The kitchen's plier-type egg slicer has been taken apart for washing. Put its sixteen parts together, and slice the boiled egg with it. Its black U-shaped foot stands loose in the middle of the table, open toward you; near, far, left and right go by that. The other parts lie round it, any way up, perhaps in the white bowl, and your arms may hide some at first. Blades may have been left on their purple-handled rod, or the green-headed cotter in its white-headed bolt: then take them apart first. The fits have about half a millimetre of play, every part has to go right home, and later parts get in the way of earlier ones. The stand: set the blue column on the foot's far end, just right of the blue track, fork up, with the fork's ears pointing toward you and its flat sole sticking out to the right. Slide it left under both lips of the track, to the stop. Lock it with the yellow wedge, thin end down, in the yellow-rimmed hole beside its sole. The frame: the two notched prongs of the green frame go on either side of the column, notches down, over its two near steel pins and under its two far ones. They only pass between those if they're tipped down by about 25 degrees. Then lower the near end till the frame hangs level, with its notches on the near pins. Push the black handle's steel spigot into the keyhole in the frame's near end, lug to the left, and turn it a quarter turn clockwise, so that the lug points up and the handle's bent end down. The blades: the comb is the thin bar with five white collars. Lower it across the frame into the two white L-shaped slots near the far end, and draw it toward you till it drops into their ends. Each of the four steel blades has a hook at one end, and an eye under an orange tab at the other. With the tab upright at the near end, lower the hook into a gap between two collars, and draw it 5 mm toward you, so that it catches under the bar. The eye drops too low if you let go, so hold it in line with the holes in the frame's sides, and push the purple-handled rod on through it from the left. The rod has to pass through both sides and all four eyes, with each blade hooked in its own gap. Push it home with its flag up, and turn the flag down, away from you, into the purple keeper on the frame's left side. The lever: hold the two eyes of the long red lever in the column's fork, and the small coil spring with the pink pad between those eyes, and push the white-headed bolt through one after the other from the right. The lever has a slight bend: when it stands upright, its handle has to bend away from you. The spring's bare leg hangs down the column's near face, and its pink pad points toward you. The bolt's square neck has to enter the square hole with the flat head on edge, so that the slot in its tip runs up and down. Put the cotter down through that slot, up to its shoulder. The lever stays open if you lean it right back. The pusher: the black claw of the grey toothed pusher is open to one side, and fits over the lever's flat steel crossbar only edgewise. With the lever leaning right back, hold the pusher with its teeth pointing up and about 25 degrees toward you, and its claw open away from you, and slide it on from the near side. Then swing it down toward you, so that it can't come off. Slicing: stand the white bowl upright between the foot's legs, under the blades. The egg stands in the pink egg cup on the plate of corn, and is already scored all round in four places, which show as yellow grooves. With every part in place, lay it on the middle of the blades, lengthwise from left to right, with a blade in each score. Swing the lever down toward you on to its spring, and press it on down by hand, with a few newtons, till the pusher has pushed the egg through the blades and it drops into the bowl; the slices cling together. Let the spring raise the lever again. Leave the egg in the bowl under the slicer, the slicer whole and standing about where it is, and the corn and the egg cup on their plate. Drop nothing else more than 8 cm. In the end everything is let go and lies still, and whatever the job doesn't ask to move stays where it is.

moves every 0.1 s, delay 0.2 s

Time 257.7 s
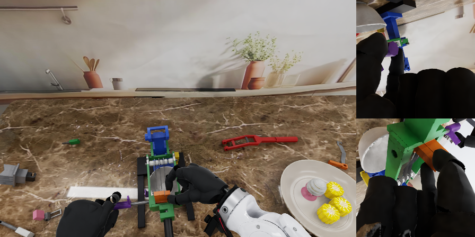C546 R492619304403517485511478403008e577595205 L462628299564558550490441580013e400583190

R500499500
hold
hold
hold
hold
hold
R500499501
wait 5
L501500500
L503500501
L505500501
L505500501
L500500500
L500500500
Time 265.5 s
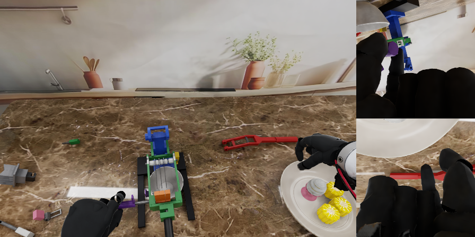C546 R589628331440579511455478414019e606575216 L464628299564558550490441580013e401584190

R536506512499505492500
R523503508499503495500
R523503508499503494500
R529505510499503492500
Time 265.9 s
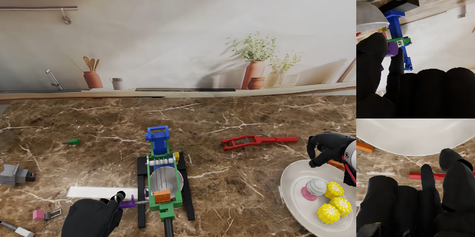C546 R600630334448585513448481417019e606574220 L464628299564558550490441580013e401584190

R535506512498504492500
R523503509499503495500
R522503508499503495500
R528505510499504493500
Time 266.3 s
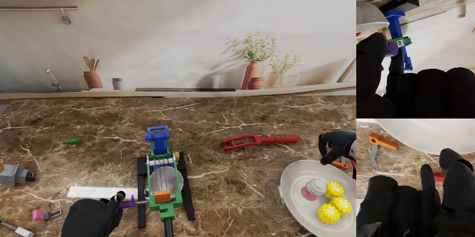C546 R611632338458590513443484419019e606573225 L464628299564558550490441580013e401584190

R532505511499504493500
R521503509500503495500
R518503507500503496500
R516503507499502496500
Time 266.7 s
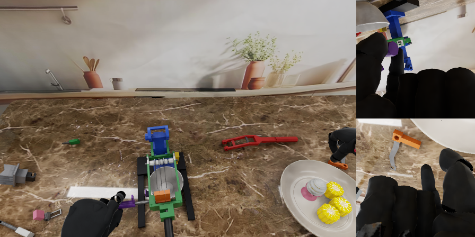C546 R622634341466593513438489423019e605573230 L464628299564558550490441580013e401584190

R516503506499502496500
R513502506500502497500
R510502505
R508501504500501498500
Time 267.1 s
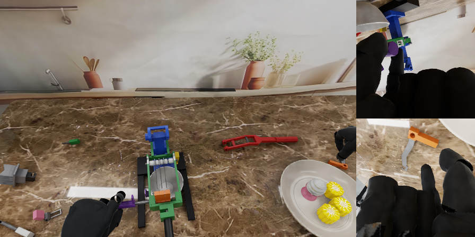C546 R629636343472595513435491425019e604572233 L464628299564558550490441580013e401584190

R507500504
R506501504500501498500
R507501503
R506501503500501498500
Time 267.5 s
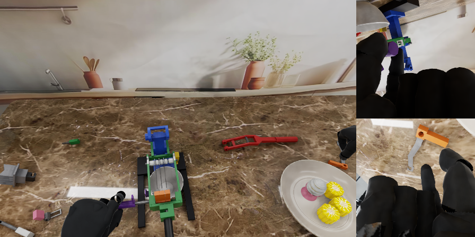C546 R632636344475596513433493426019e603572236 L464628299564558550490441580013e401584190

R504500503
R500499502
hold
hold
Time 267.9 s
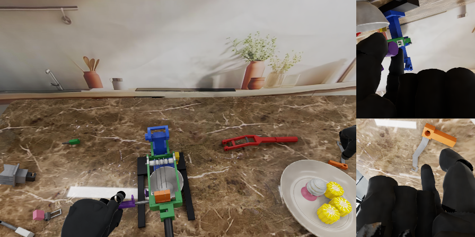C546 R634637345477596513432494427019e602572237 L464628299564558550490441580013e401584190

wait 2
R500507501499499499500
R499513501499498498500
R497515502
R498508501499499499500
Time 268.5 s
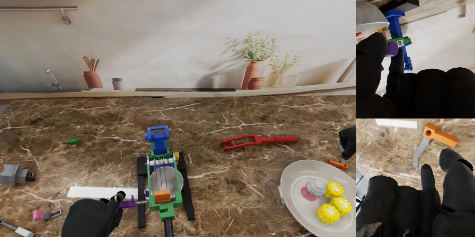C546 R634638345478597513433495426019e602572238 L464628299564558550490441580013e401584190

R499506501
R498506502500499499500
R497508502500498499500
R498508502
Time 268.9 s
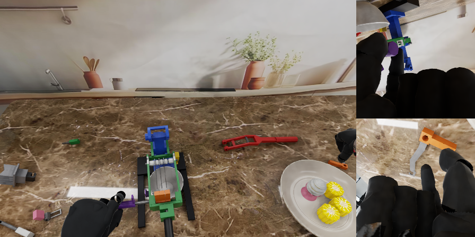C546 R634642345480597512434495425019e600573239 L464628299564558550490441580013e401584190

R498508501499499499500
R498507501
R498503502
hold
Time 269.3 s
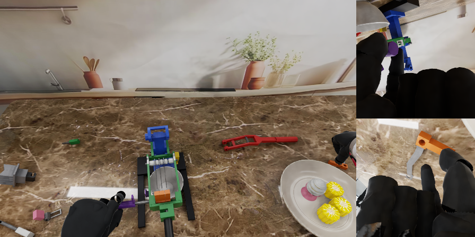C546 R634645345481598510435495424019e599573241 L464628299564558550490441580013e401584190

hold
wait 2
R499503501
R499506500
R499506500
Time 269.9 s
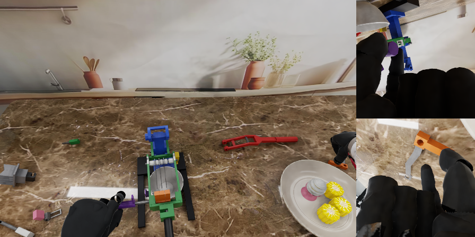C546 R633646346481598510435495424019e598573241 L464628299564558550490441580013e401584190

R500505500500499499500
R500506500
R500505500
R499505500
